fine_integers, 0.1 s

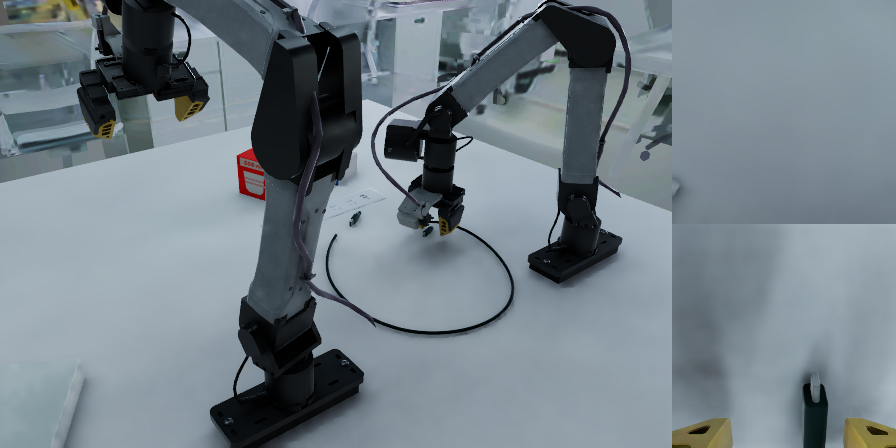R 218 -160 22, 5 -5 -100, 95 30 3, 39. L 273 354 326, 48 -1 -87, 2 -100 2, 94. Camera -492 598 589, 71 -52 -48, -59 -81 0
21805,-15997,2157,18146,24829,-213,3917,27274,35436,32565,30245,402,7806,9400

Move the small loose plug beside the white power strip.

22515,-15286,1934,18021,24900,-197,4022,27290,35438,32584,30240,411,7824,9400
